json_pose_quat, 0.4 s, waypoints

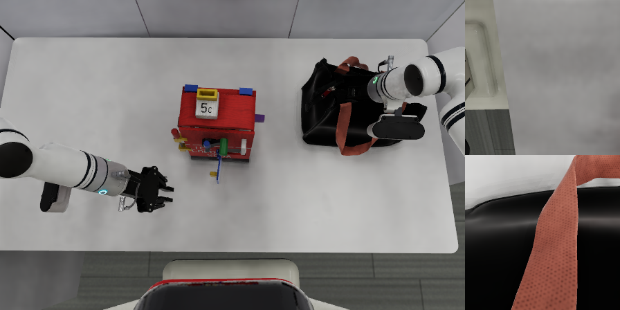R 499 -316 92, 33 -1 -94, 5 100 1, 10. L 249 128 164, -6 -47 -88, 100 -6 -4, 16. Camera 147 -11 866, 25 0 -97, -1 -100 0
{"right": {"position": [0.499, -0.316, 0.092], "rotation": [0.166, 0.025, 0.986, -0.001], "gripper": 0.010}, "left": {"position": [0.249, 0.128, 0.164], "rotation": [0.156, 0.702, 0.668, -0.191], "gripper": 0.016}}

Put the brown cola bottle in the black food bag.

{"right": {"rotation": [0.166, 0.026, 0.986, -0.001], "gripper": 0.025}, "left": {"gripper": 0.015}}
